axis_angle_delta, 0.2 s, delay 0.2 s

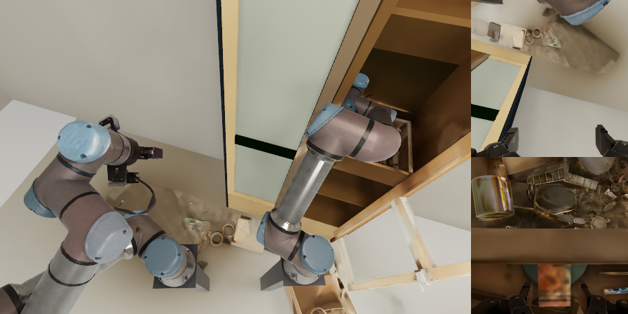R 663 -511 44, 0 1 -100, -94 34 0, 56. L 261 303 418, 45 0 -89, 1 100 0, 87. Camera -136 33 1062, 52 -2 -86, -2 -100 1

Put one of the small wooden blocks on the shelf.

right position: -0.4 -2.9 10.7; rotation: 0.00 0.01 -1.00 22.6; gripper: 3.0
